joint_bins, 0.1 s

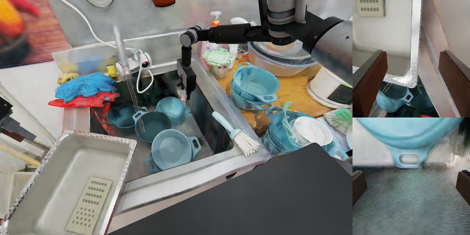R joints -1 85 -30 -38 113 72 -56, 718 -318 141, -1 -3 -100, 100 -7 0, 74. L joints -9 63 -18 -98 -117 96 133, 481 254 401, -20 -29 -94, 49 80 -35, 41. Torso joints 476. Base. Head -22 53. Camera 130 -22 772, 56 -23 -79, -37 -93 1

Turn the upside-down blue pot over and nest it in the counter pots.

126 128 128 129 127 126 128 255 128 128 128 128 128 128 128 138 128 128 128 128 128 128
